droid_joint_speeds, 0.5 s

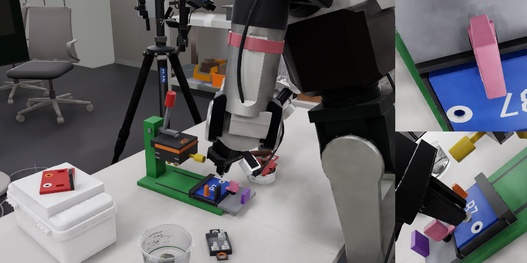R joints -34 -40 48 -42 34 -76 -12, 234 -133 104, -4 96 -26, 77 -13 -62, 40. L joints -23 8 -52 -98 -7 82 -139, 221 -3 73, 26 -5 -97, 18 98 0, 7. Camera -308 795 590, 56 -73 -39, -79 -61 0

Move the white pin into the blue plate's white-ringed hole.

[0.00, 0.00, 0.00, 0.00, 0.00, 0.00, 0.00, 0.53, 0.00, 0.00, 0.00, 0.06, 0.00, -0.05, -0.01, 1.00]
